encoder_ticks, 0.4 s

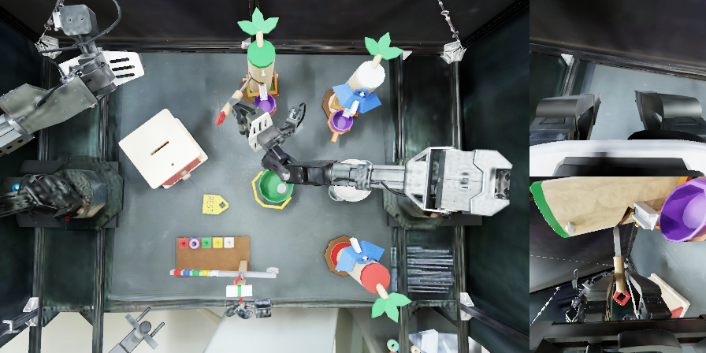R joints -8 21 20 -110 49 -128, 214 49 163, 78 58 -25, -29 -2 -96, 17. L joints 41 -19 32 40 59 -76, 296 306 204, 63 12 -77, 18 -98 -1, 34. Camera 2 -3 852, 6 -3 -100, 0 -100 3
1960,2285,2277,797,2601,593,17,2518,1832,2416,2505,2723,1189,34

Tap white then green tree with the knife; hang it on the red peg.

1946,2249,2341,713,2557,665,2,2518,1832,2416,2505,2723,1189,34
